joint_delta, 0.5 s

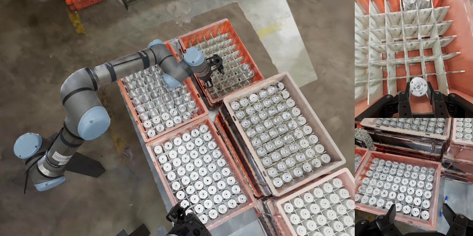R joints -71 -52 -111 -76 82 16, 375 -362 420, 52 2 -85, 0 -100 -2, 88. L joints -96 -138 -58 -54 85 13, 858 68 102, 32 -12 -94, -34 -94 0, 34. Camera 370 -273 1265, 19 24 -95, 78 -63 0

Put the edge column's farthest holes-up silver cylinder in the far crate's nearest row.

L500496495506500501466
